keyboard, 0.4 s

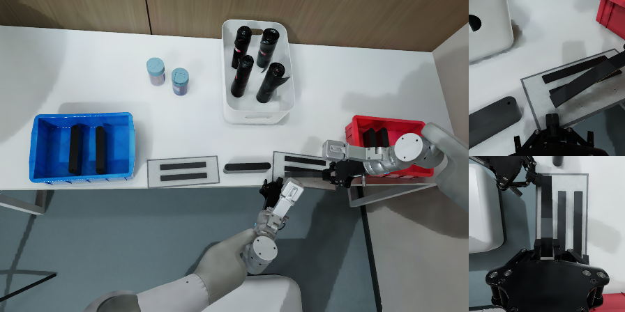R 384 790 207, -36 93 2, 7 1 100, 15. L 264 862 199, 36 46 81, 91 0 -41, 0. Camera 875, 14 94 30, 99 -15 0

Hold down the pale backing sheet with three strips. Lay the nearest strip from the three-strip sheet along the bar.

R> d1 r9 s1 j2 x5
